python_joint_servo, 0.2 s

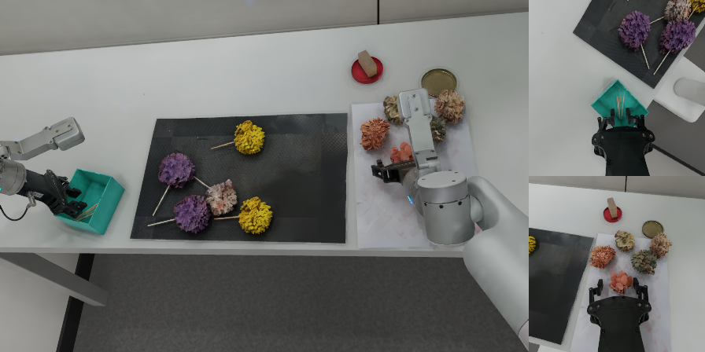R joints 53 55 -72 -86 87 30 -20, 585 -247 35, 66 17 -73, 24 -97 -1, 70. L joints -89 56 106 -72 -42 38 -54, 493 355 61, 16 -23 -96, -80 -60 1, 27. Camera 155 -205 853, 43 22 -88, 10 -98 -19
right.servo_j([0.924, 0.953, -1.257, -1.498, 1.513, 0.525, -0.352])
right.gripper.move(0.070)
left.servo_j([-1.555, 0.984, 1.851, -1.252, -0.728, 0.665, -0.939])
left.gripper.move(0.027)

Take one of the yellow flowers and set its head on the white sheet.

right.servo_j([0.946, 1.020, -1.227, -1.597, 1.566, 0.571, -0.399])
left.servo_j([-1.627, 1.007, 1.852, -1.288, -0.700, 0.717, -0.998])
left.gripper.move(0.028)
